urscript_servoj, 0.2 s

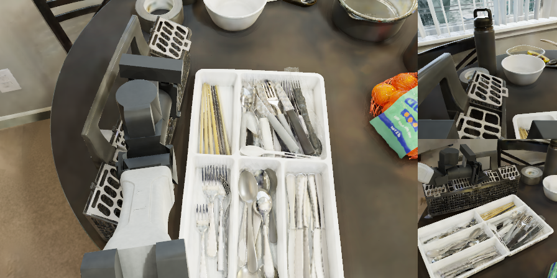R joints 18 121 81 30 12 7, 592 162 156, 98 11 -17, 9 -99 -9, 23. Camera 146 -12 759, 49 10 -87, 17 -99 -1
servoj([0.3149, 2.1193, 1.4151, 0.5253, 0.2045, 0.1235])
rq_move(176)

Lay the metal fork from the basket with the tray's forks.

servoj([0.3148, 2.1194, 1.4151, 0.5253, 0.2032, 0.1235])
rq_move(193)
